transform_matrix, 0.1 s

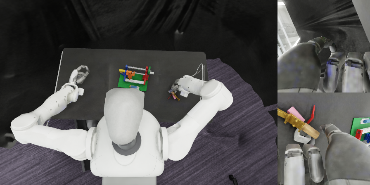R 376 -311 31, -35 44 -82, -64 52 56, 28, tips -39 -81 196, -36 -116 196, -17 -77 100, 3 -78 93, 23 -84 83. L 491 277 185, 52 -84 -18, 77 54 -34, 0, tips -37 91 189, -37 96 189, -20 75 101, 1 77 96, 18 80 85. Camera -9 -42 1240, 30 -2 -95, -2 -100 1
right matrix: -0.678 -0.645 -0.352 0.376 -0.728 0.524 0.443 -0.311 -0.101 0.556 -0.825 0.031; gripper: 0.028; thumb: -0.039 -0.081 0.196; index: -0.036 -0.116 0.196; middle: -0.017 -0.077 0.100; ring: 0.003 -0.078 0.093; little: 0.023 -0.084 0.083
left matrix: -0.383 0.766 0.516 0.491 -0.041 0.544 -0.838 0.277 -0.923 -0.342 -0.177 0.185; gripper: 0.000; thumb: -0.037 0.091 0.189; index: -0.037 0.096 0.189; middle: -0.020 0.075 0.101; ring: 0.001 0.077 0.096; little: 0.018 0.080 0.085

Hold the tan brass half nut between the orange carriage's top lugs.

right gripper: 0.000; thumb: -0.035 -0.088 0.192; index: -0.034 -0.107 0.192
left matrix: -0.384 0.767 0.514 0.491 -0.040 0.543 -0.839 0.277 -0.923 -0.342 -0.178 0.185; thumb: -0.037 0.090 0.189; index: -0.037 0.095 0.188
